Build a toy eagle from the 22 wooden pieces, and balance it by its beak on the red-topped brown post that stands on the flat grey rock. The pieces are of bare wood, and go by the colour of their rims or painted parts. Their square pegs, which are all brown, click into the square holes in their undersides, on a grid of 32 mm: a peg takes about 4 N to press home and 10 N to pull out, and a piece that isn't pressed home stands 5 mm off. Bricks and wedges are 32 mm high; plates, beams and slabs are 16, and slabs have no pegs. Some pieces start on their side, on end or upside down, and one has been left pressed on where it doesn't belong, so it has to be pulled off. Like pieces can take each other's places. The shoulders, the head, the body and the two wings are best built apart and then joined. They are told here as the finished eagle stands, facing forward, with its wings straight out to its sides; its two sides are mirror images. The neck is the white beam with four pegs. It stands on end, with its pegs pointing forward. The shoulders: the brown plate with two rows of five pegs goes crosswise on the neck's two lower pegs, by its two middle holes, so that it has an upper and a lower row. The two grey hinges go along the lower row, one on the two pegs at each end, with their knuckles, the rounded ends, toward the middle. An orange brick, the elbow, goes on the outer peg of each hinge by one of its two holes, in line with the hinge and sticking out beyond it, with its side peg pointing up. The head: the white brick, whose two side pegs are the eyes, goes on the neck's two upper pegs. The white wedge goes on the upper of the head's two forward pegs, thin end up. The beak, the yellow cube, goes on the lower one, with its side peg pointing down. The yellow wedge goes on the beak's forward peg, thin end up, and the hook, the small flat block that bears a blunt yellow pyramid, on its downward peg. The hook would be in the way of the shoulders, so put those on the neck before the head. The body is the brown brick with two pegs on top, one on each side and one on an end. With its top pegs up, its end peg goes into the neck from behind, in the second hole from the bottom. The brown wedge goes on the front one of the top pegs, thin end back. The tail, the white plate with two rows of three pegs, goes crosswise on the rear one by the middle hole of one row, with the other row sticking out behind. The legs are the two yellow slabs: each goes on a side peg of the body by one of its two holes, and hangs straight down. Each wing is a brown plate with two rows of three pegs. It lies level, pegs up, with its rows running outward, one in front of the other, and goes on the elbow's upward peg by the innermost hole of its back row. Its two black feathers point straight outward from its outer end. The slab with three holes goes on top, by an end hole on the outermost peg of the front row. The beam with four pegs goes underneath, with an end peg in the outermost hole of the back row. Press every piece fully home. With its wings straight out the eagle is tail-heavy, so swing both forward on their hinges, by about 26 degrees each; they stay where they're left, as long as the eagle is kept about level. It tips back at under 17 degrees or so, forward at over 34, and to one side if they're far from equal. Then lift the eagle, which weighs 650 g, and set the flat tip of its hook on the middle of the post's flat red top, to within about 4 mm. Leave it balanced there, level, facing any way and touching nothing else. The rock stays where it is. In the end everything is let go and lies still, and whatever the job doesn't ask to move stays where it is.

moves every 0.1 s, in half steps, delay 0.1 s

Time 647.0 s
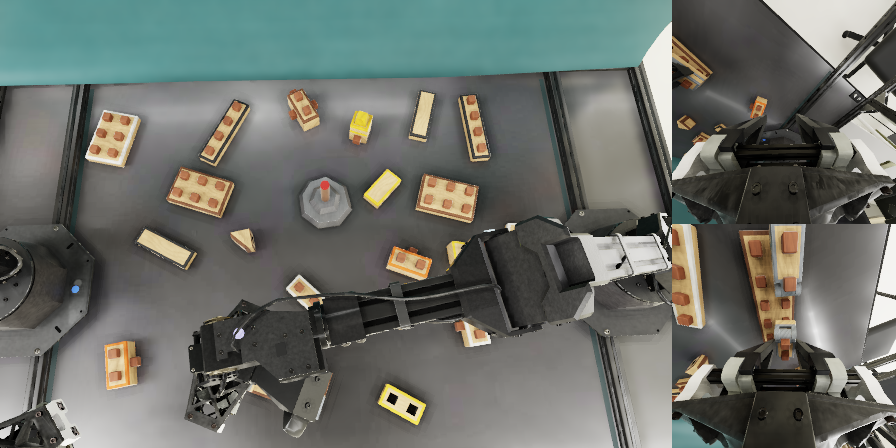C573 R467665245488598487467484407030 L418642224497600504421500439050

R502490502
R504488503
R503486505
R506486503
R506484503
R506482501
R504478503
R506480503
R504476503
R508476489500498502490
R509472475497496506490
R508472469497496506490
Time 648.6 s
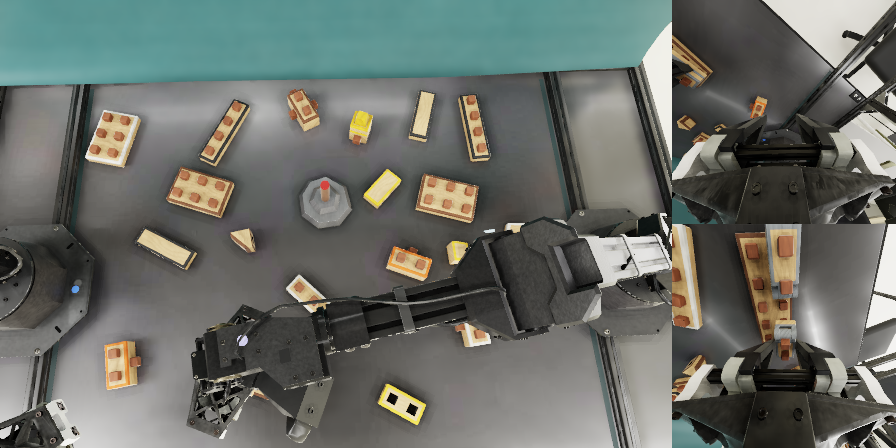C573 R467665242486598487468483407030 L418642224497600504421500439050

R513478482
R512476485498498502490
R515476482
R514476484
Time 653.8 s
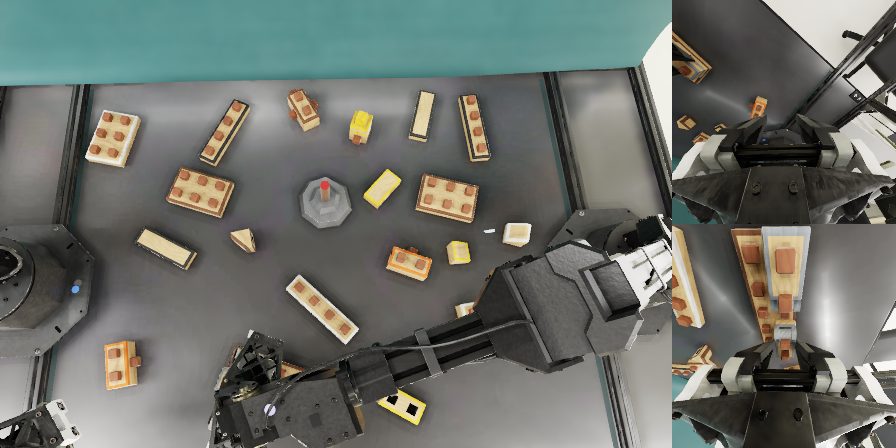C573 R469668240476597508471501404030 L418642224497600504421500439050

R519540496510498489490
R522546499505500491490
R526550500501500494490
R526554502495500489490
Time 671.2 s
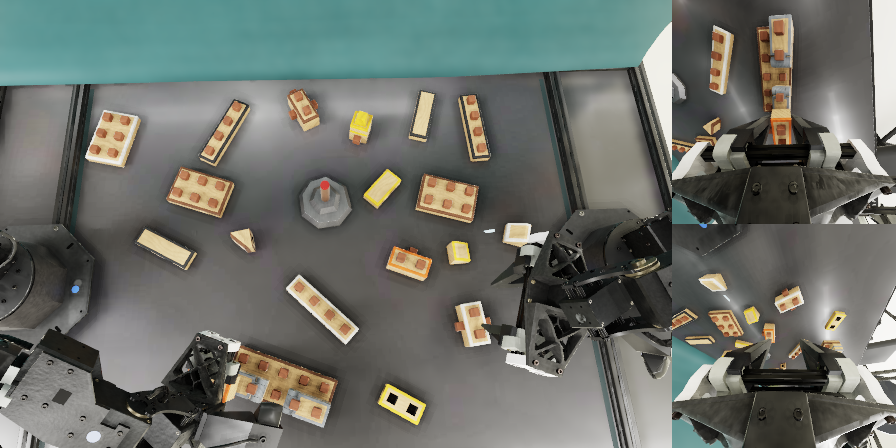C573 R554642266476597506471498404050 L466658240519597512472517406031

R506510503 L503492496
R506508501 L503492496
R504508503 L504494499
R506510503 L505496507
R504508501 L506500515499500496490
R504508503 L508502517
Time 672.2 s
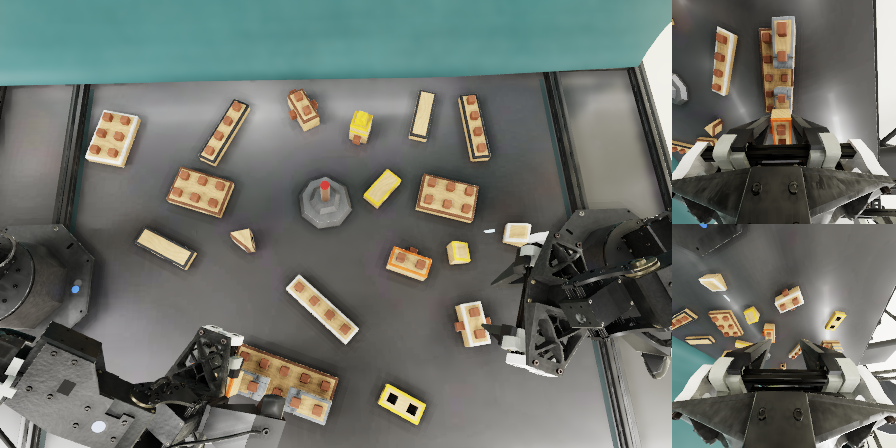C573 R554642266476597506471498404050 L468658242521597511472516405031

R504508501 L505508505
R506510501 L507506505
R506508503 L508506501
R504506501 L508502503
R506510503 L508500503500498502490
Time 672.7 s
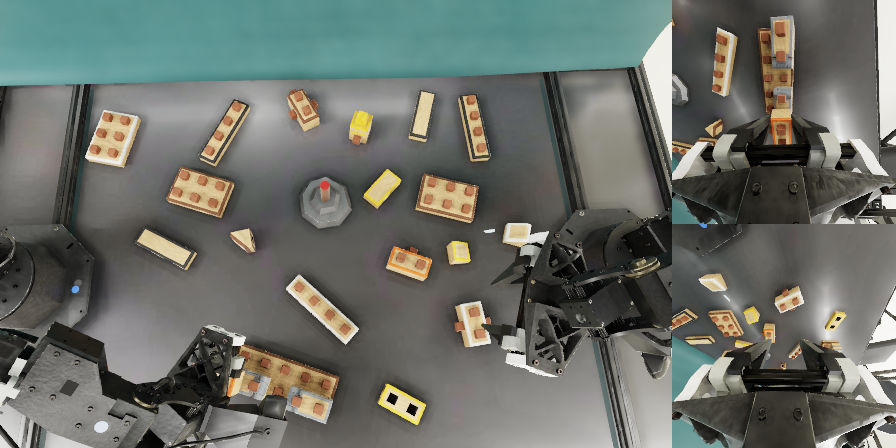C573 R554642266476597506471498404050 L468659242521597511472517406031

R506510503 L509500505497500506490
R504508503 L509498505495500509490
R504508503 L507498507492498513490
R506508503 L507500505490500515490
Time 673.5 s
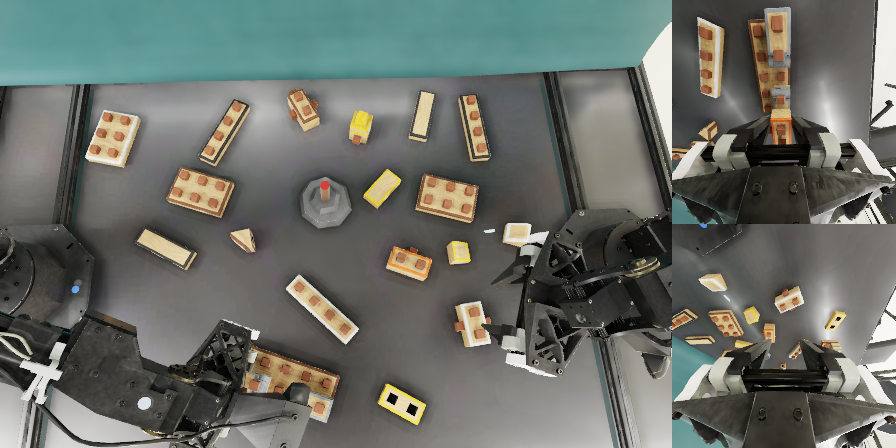C573 R554642266476597506471498404050 L469660242505600503469504405031

R506510503 L506502501495498509490
R504508503 L504500501495500507490
R506508503 L502500498
R506508503 L500500498
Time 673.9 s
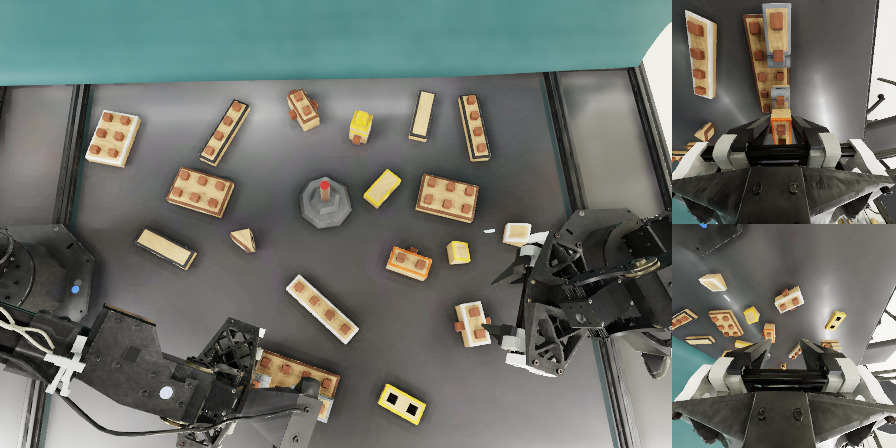C573 R554642266476597506471498404050 L469660242499600501469500405031

R506508503
R504508501
R504508503
R506510503
R506510501 L500500500
R506510503
R504508501
R504508503
R506508503
R506508503
R504508503
R504508501
R506508501
R504508503
R506508503
R506508503
R506510503
R506510503
R504508501
R504508501
R504508503
R504508503
R506508503
R504508503
R506508503
R504508503
R506508503
R506510501
R504508503
R504508501
R504508501
R504508503
R504508503
R506508501 L500504500
R506508503 L500506500
R504508501 L500510502
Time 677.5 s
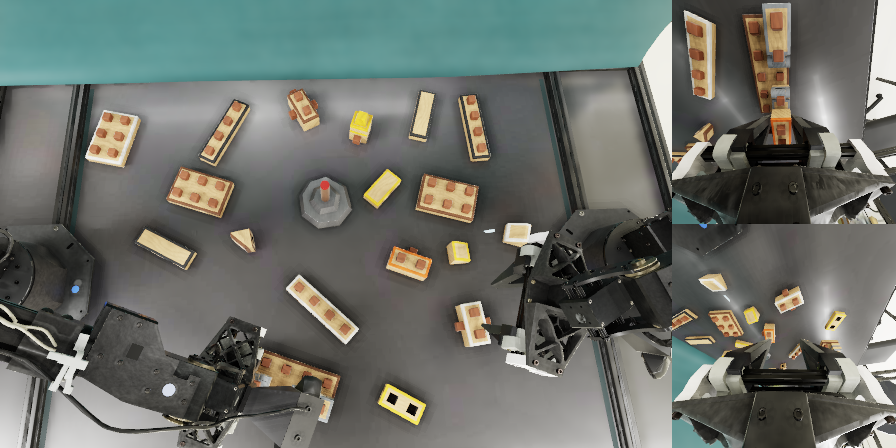C573 R554642266476597506471498404050 L469660242500600500469500405031

R506510503 L495516503502500500490
R506510501 L492518503
R506508503 L492518503504498503490
R506508503 L492518503507500505490
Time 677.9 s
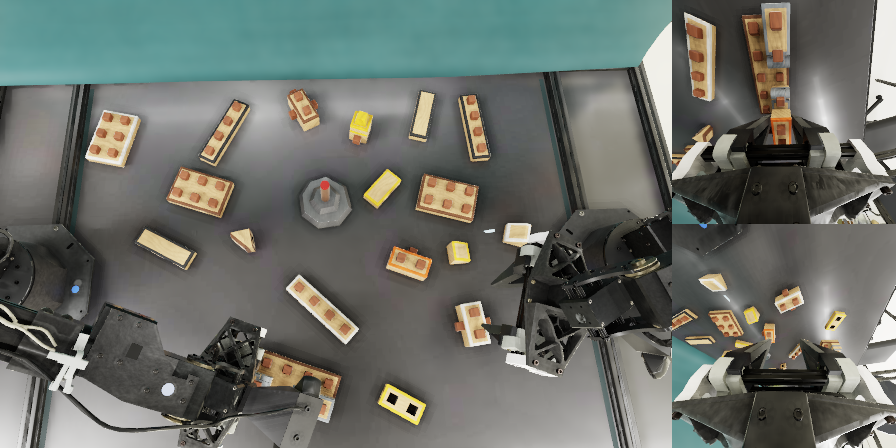C573 R554642266476597506471498404050 L470661242501600500470500405031

R504510503 L490518503511500506490
R504510501 L489520505509500509490
R504508501 L489524507504500515490
R506508503 L491522507496500512490
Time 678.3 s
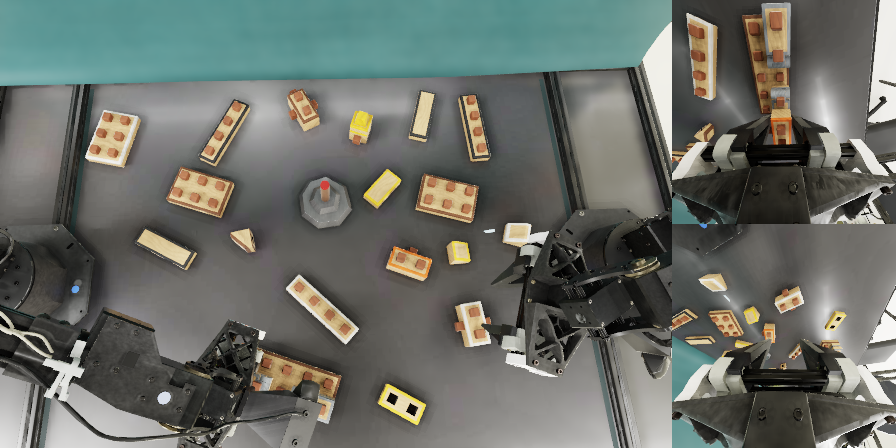C573 R554642266476597506471498404050 L469661242501600502469502405031

R506508503 L487524506491500507490
R506508503 L485526508498500502490
R506510503 L485526504504500499490
R504510501 L483528504507500505490
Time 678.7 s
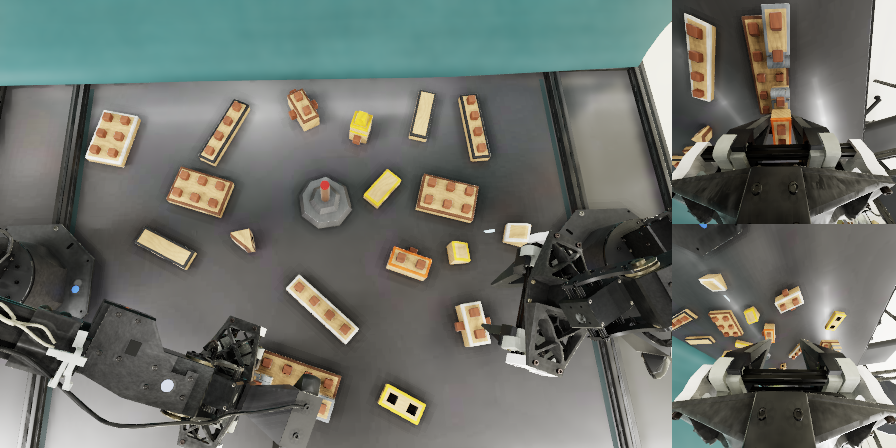C573 R554642266476597506471498404050 L470661242502600498469499405031

R504510503 L483530506511500510490
R506508503 L500500500500500500490
R506508501
R504508501 L498506502
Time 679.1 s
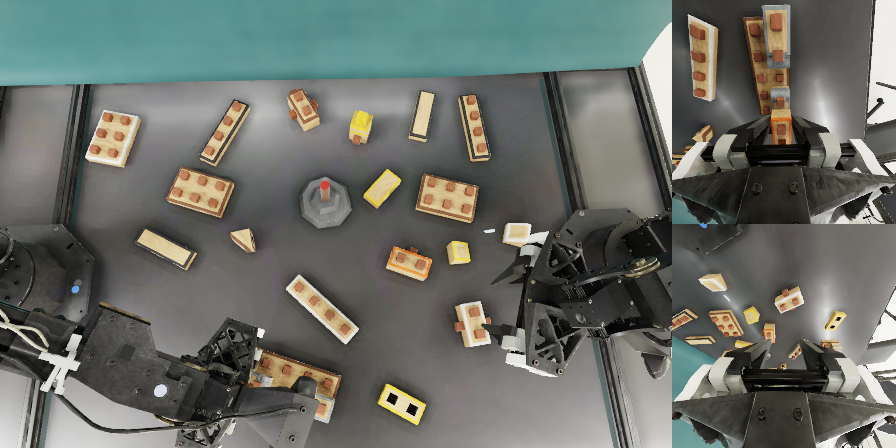C573 R554642266476597506471499404050 L469661242504600499469501405031

R504508503 L498506502
R504508501 L498504502
R504508501 L496506501502498502520
R506508503 L498504502502498500520
R506510503 L498506500502500502517
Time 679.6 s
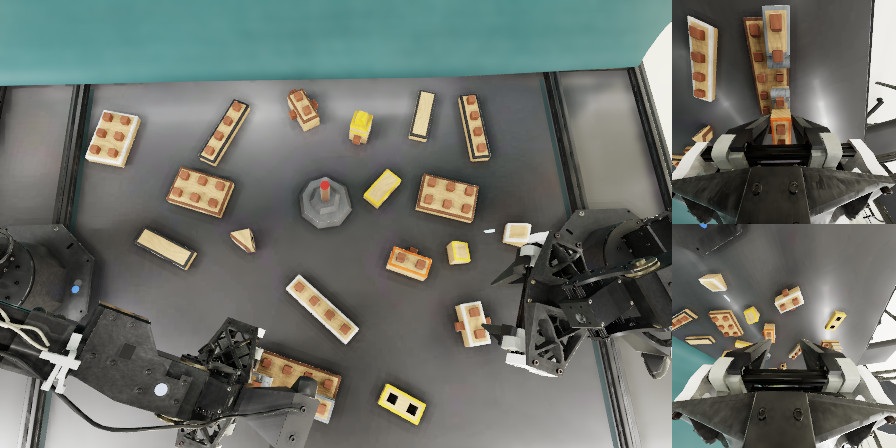C573 R554642266476597506471499404050 L470661242504600499470501405047

R504508503 L496504501
R504508503 L494504499
R504508503 L498504500
R504508501 L496506501
R499508504499514496500 L496474501
R495508505495528495500 L496442499
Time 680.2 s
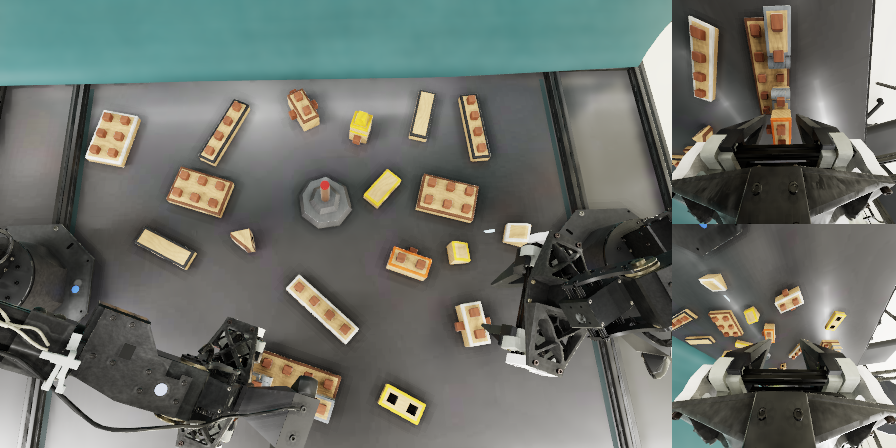C573 R554642266476597506470498405050 L469661242503600500470501405049

R486506512488552496500 L494402497
R478502515486568496500 L497376490
R471500518484576498500 L500398486
R473500521484578498500 L498436484
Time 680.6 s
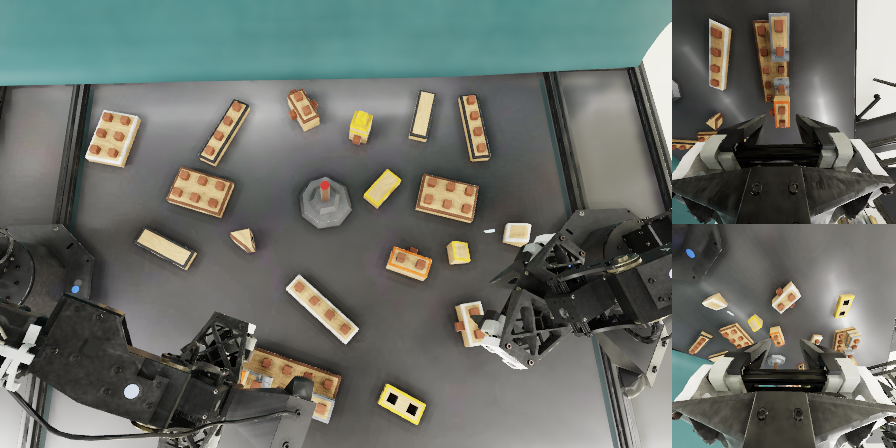C573 R551643268480598507436492423050 L468645242502600500470501405049

R473500523484578498500 L504482488
R473500521484578498500 L509512495
R473500523484580498500 L510522499
R473504521484580498500 L505528505
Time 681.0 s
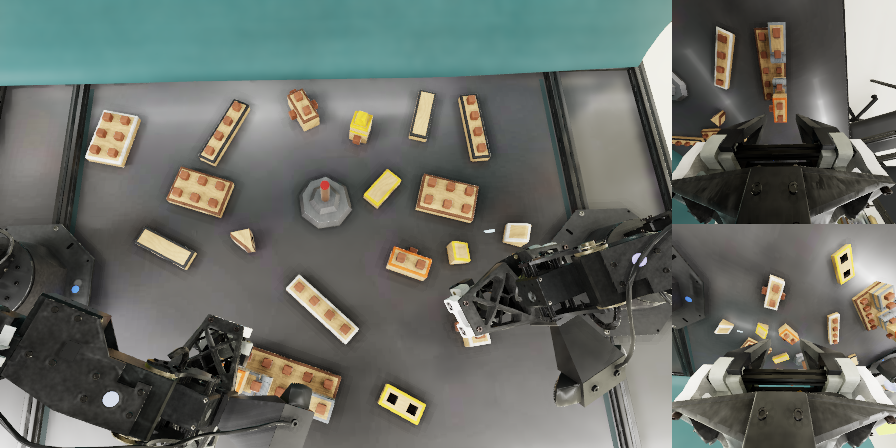C573 R547643271483598506410487458050 L469643241504600500469501405049

R473502523486580498500 L503526506
R472502524486580498500 L501524506
R474504525486580498500 L499516506
R472504526488580498500 L499512506
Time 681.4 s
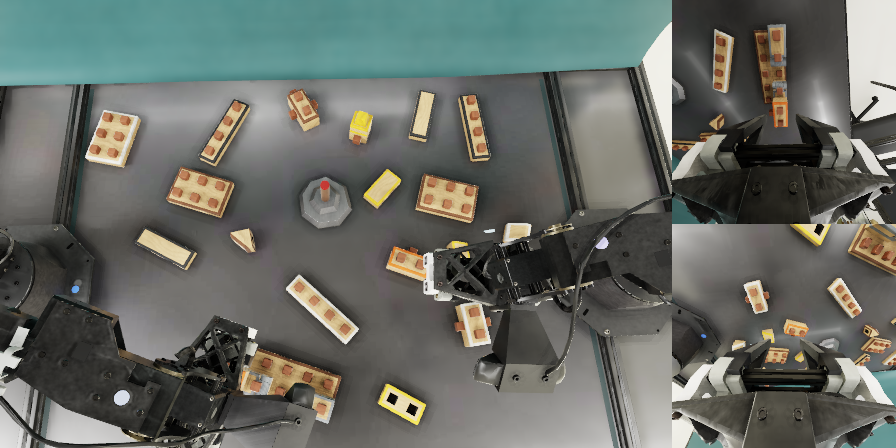C573 R543644275487599505401487508050 L470646241505600499469501405049

R474504527488580498500 L497510506
R474504529488578498500 L497510506
R474504529488578498500 L497510508
R474504529490580499500 L497510506
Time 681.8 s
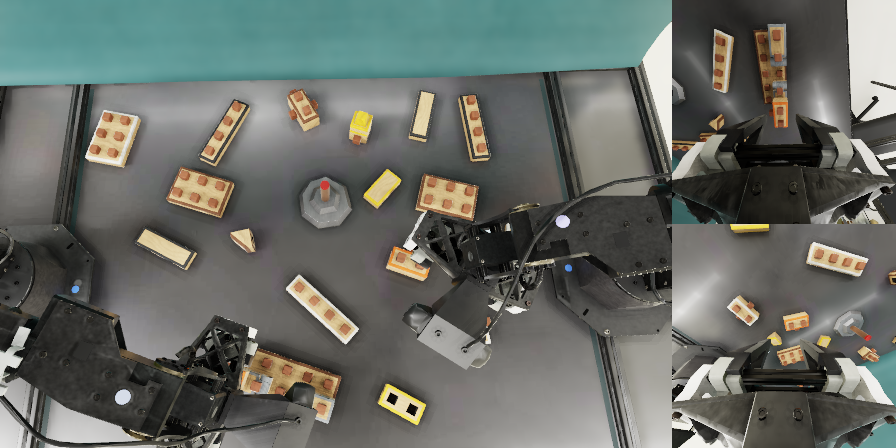C573 R539645279491599504417490555050 L470646241504600499469501405049

R474504529490580499500 L497510504
R474504531490580499500 L497508506
R475504533492580499500 L497508506
R475504535492580499500 L499508504
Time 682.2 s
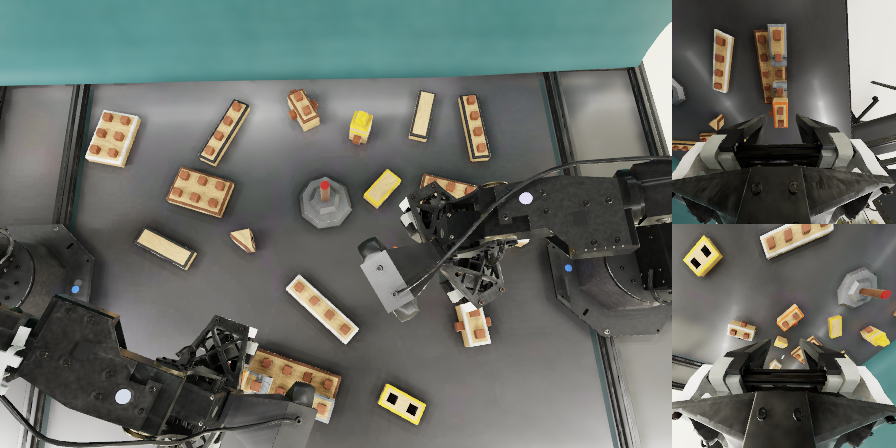C573 R535647284494600503455495589050 L470646241504600499469501405049

R477506533492578497500 L499508504
R477508535492580497500 L495510505
R477504535494576499500 L497508506
R479506534494572497500 L497508504
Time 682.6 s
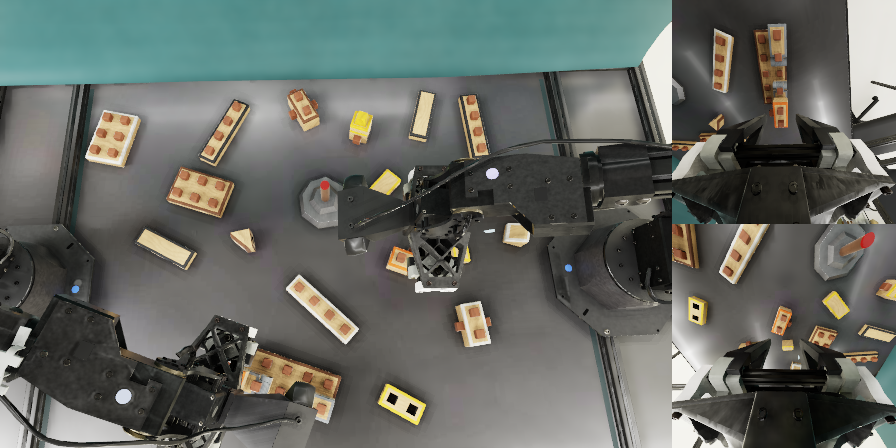C573 R531649289497600501503499600050 L470646241504600499469501405049

R485522520496550499500 L497510506
R489536507498528500500 L497510506
R493542495498512502500 L497510504
R499542490498506500500 L497508504
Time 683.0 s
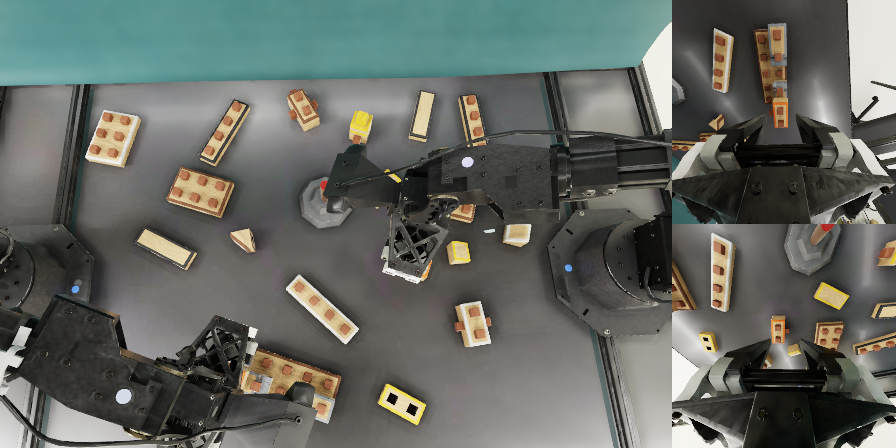C573 R528655292498600500532501595050 L470646241504600499469501405049

R501534490 L497508506
R504530486 L497510506
R505520491 L497508506
R505516491 L499506506
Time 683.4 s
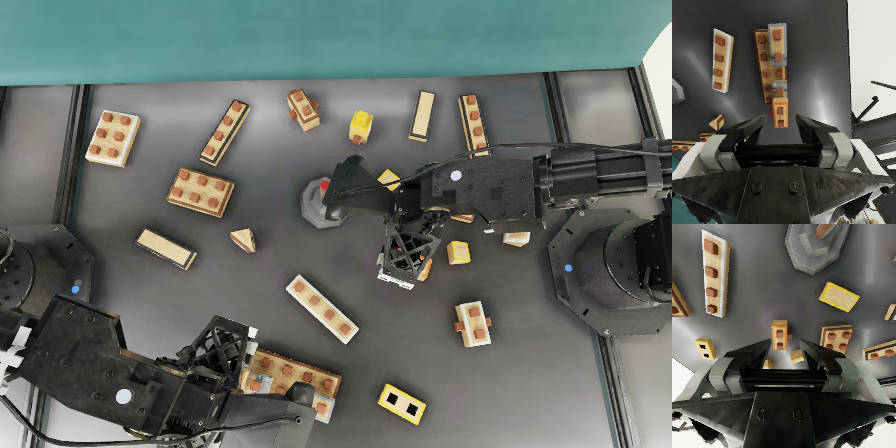C573 R528659291498600500533501594050 L470646241504600499469501405049

R505508495 L499506504
R505504497 L497508506
R505502497 L497508506
R504502499 L497508506
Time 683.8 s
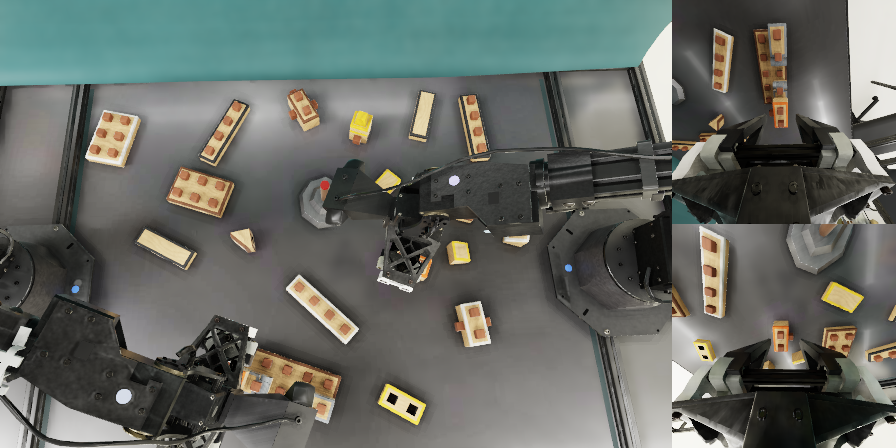C573 R528661290498600500533501594050 L470646241504600499469501405049

R504502499 L499508504
L497508504
R505502497 L497506506
R505502497 L497506504
R506502497 L499506506
R504500499 L497508506
R506502497 L497506506
L499506504
R505500497 L499508504
R505500497 L499506504
R504502499 L497508504
R504502499 L497508504
R506502499 L497508504
L497508506
R504500499 L497508504
R504500499 L499506504
R504502499 L497510506
R504502499 L497508504
R503498496 L499508504
L499506504
L499506504
R501500494500500498500 L499506504
R502502488 L499506504
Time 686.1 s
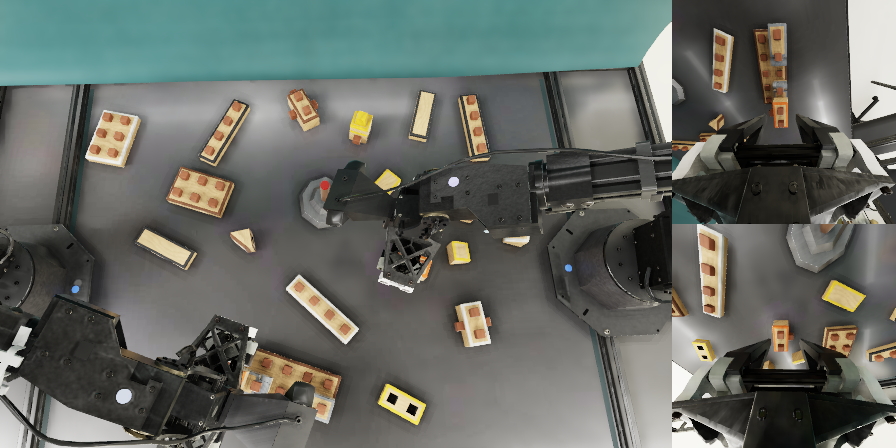C573 R528661290499600500533501594050 L470646241504600499469501405049

R502510486501500496500 L499508506
R500514488 L499506506
R501530492 L497510504
R502542498501500496500 L499508504
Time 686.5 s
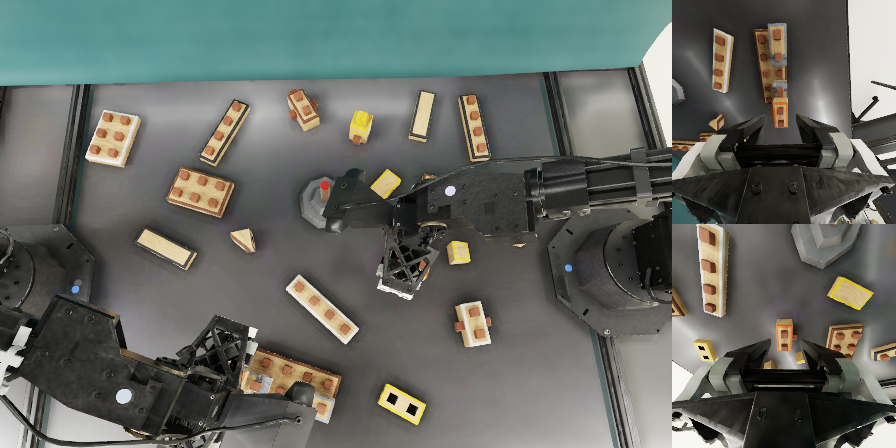C573 R529663288500600500533500594050 L470646241504600499469501405049

R502550500 L497508504
R500548500 L499506504
R500538498 L499508504
R500530500 L497508506
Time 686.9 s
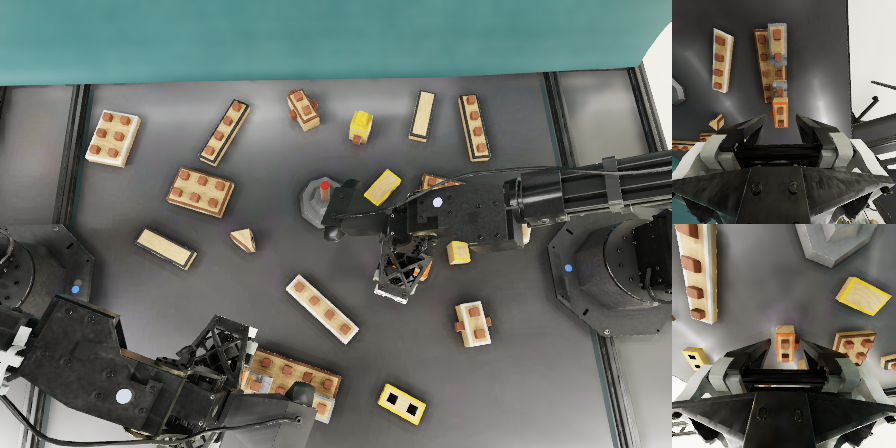C573 R528670288501600500534500594050 L470646241504600499469501405049

R502520500 L499506504
R502516500 L499506504
R502510500 L497506504
R502506500 L497506504
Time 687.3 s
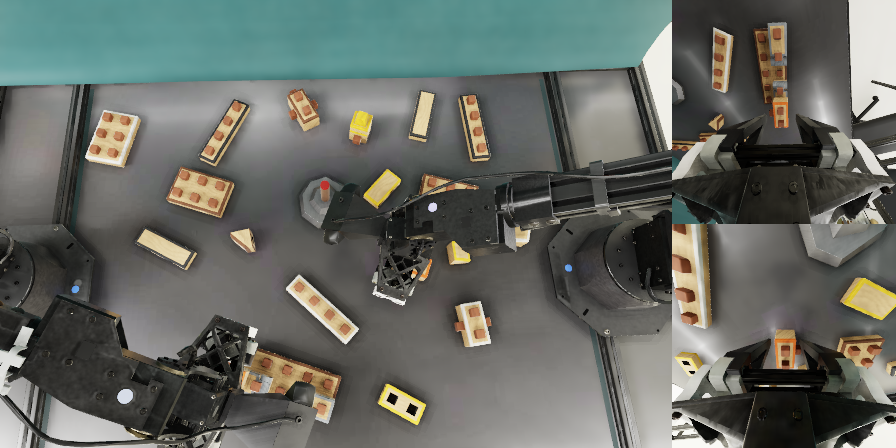C573 R528674288501600500534500594050 L470647241504600500469501405049

R504502499500498500460 L499506504
R504502501500498500460 L499506504
R502500500500500500464 L497506504
R502500500500498500470 L500504502
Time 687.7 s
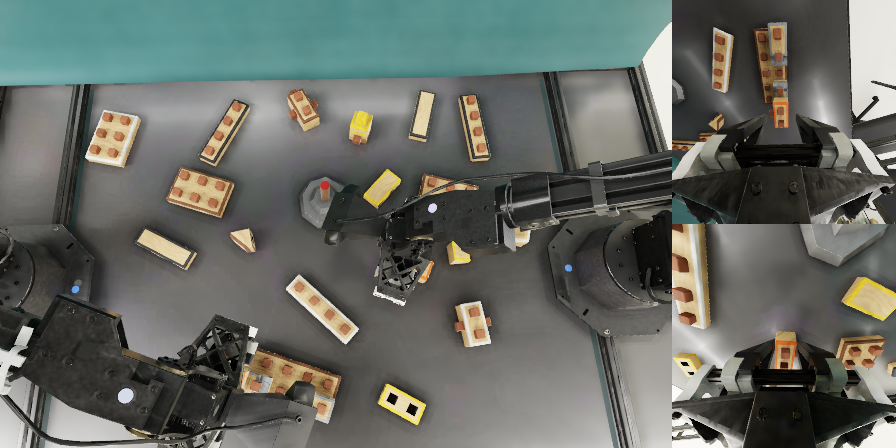C573 R528674288501600500534500594031 L470647241504600500469501405049

R500500500500498500470 L497506504
R502502500500500500470 L500504502
L499506504
L499504504
L499504504
L497506504
L498504502
L497504504
L497504504
L499506504
L498506502
L500504502
hold
L498504502
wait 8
L495494522500492500500
L494484548500486500500
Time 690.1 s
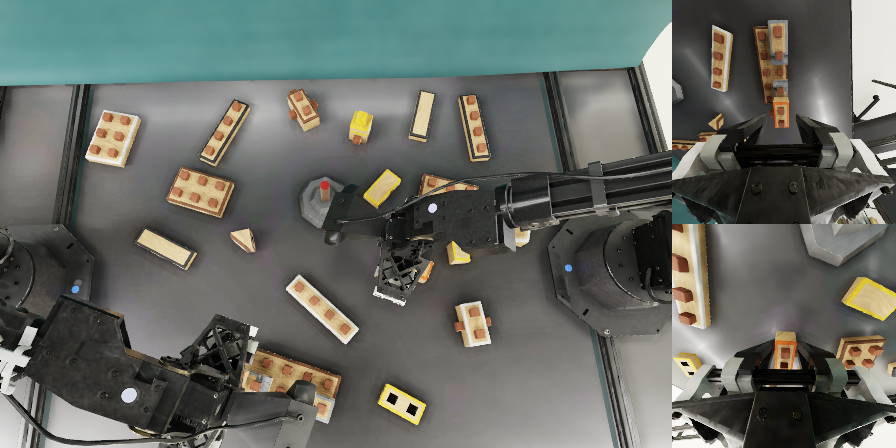C573 R528674288501600500534500594031 L469648242503600500470501405049

L480466584498474498500
L471454611498464498500
L457448621499458496500
L445454624500456498500
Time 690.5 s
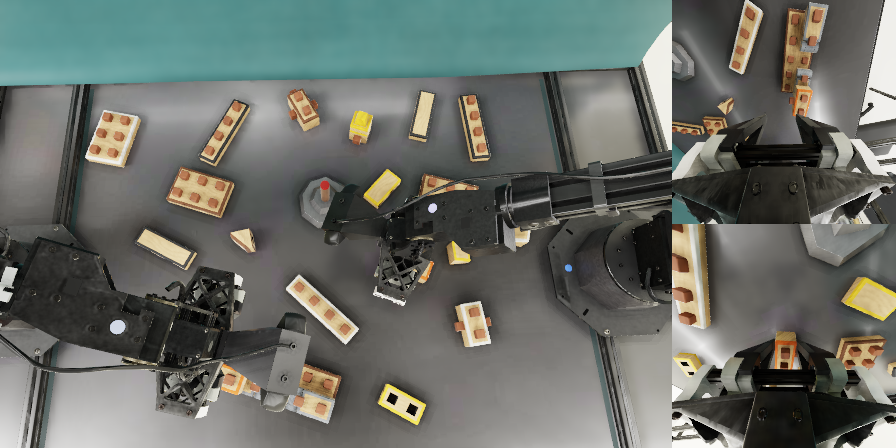C573 R528674288501600500534500594031 L464642260502600501489501401049

R493472493 L429458618500456498500
R487448488 L420462610500456498500
R453414459494500499490 L419470594500456498500
R424398435490504501490 L420476580500460498500
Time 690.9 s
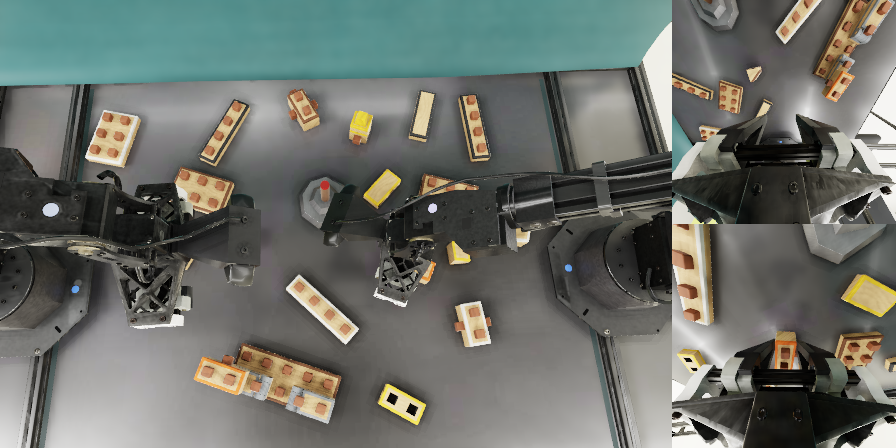C573 R528670286503600499534500594031 L453636278503600501512501401049

R409396409488504502490 L438498554500472500500
R413410395486502498490 L459516537500480500500
R421416384484500498490 L479528521500490500500
R428418379484498498490 L492532515
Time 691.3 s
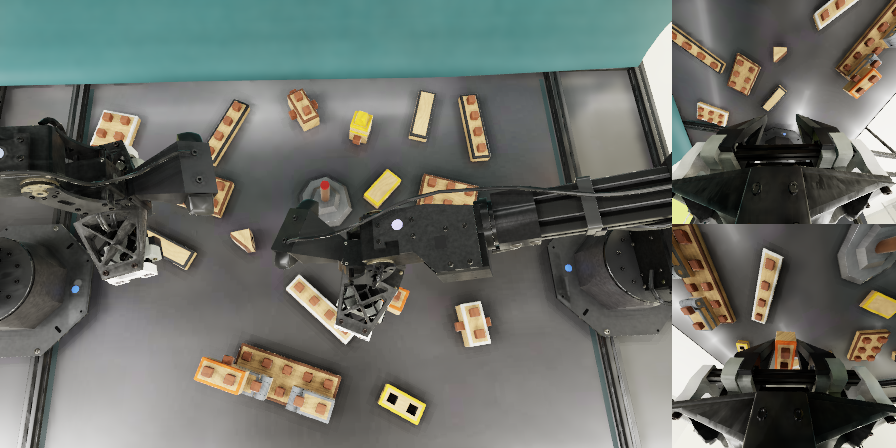C573 R512653268505599491536507593031 L443637288502600502530501405049

R442420375484496496490 L496528512
R451424374484494496490 L499526508
R459442383484494496490 L501520506
R465462398486494496490 L501516504
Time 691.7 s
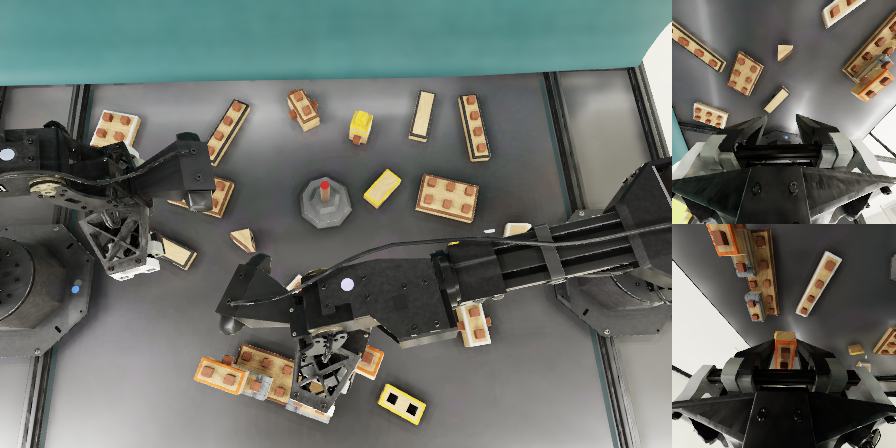C573 R504643247509598482534514593031 L442641290503600502530501405049

R470500427492496499490 L502512502
R470530452 L502508502
R479536473 L500506500
R484528484 L502504500
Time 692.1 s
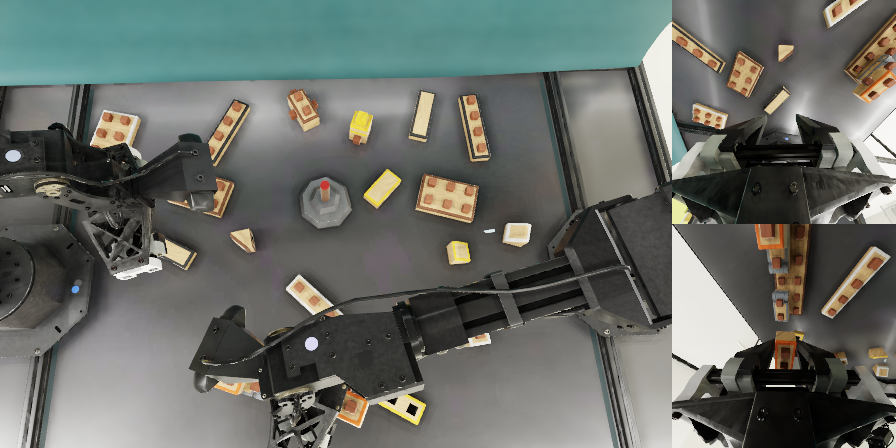C573 R500647237512597480532515593031 L442642290503600502530501405049

R490516485 L502504500
R496512483 L502504500
R499508490
R501502492
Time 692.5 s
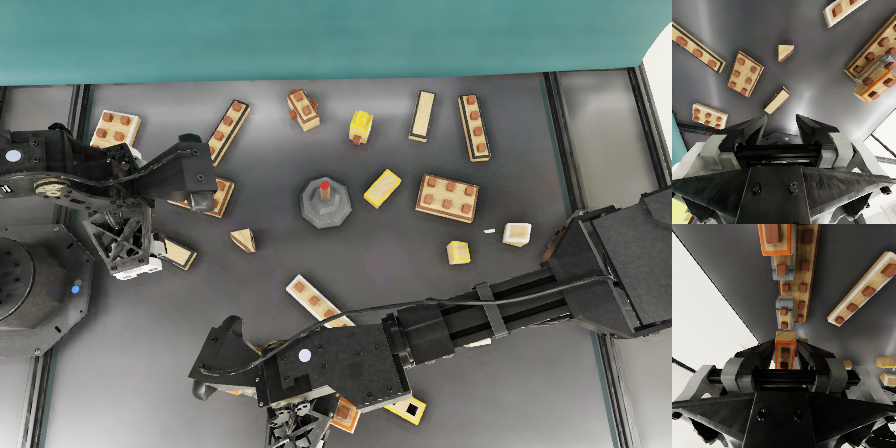C573 R499652235511597480532516593031 L442642290503600502530501405049

R501498496 L502504500
R501492496
R501488496
R500490498
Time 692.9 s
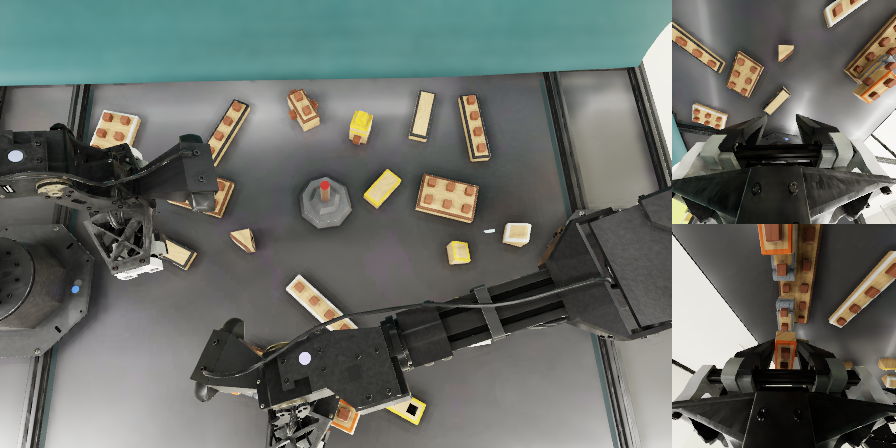C573 R499653235511597480532516593031 L442642290503600502530501405049

R500490498
R500490498
R501492496
R498488498
R501488496
R501490496
R500488498
R501488496
R500488498
R501488496
R499486496
R501488494
R498488498
R501488496
R499490496
R498488498
R501486496
R501488496
R501488496
R498488498
R500488498
R494492501
R492494503
R485496508
R483496508496498501490
R481492509
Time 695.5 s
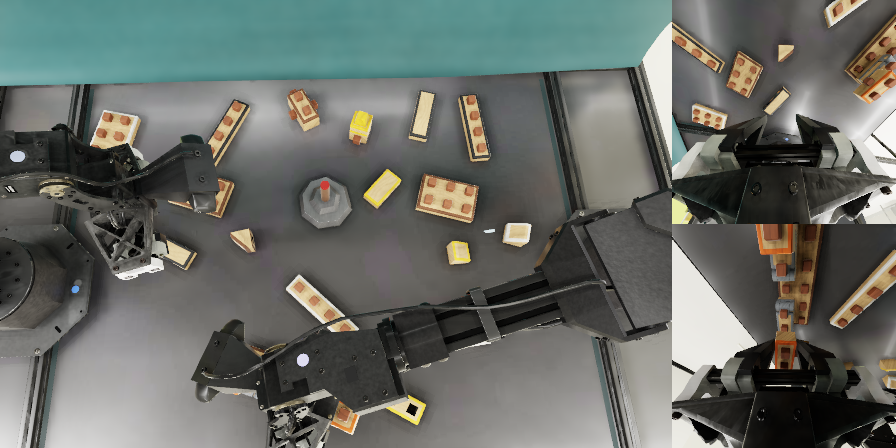C573 R498655234512597480532516594031 L442642290503600502530501405049

R482492514
R487492508
R490492503
R494492497
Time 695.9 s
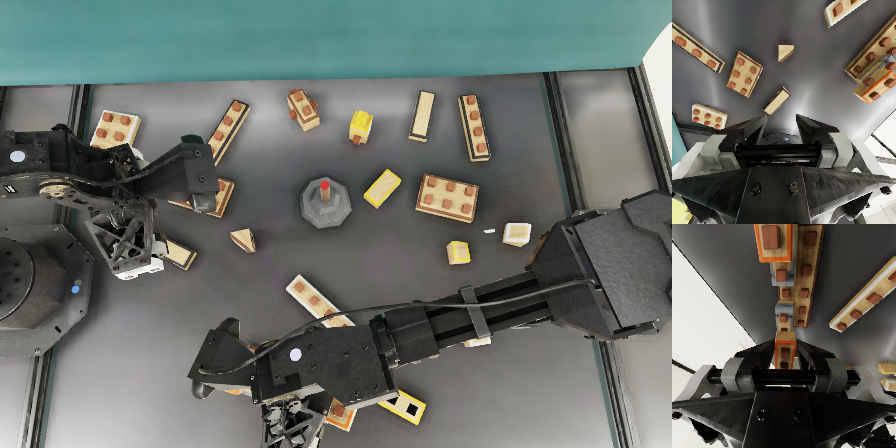C573 R497656235513597479532516593031 L442642290503600502530501405049

R493494495
R495496495
R495500495
R499502496
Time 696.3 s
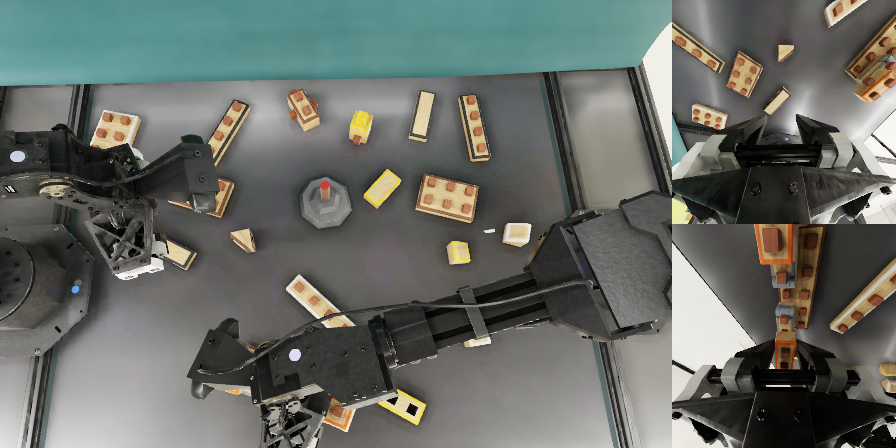C573 R497656235512597479532517593031 L442642290503600502530501405049

R499502494
R500502500
R500502498
R500502498
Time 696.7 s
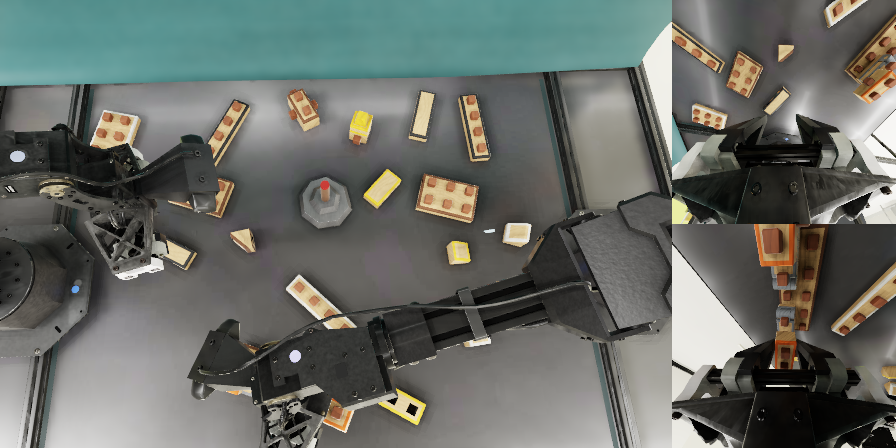C573 R497658235511597479532517593031 L442642290503600502530501405049

R500500498
R500500498
R498498500
hold
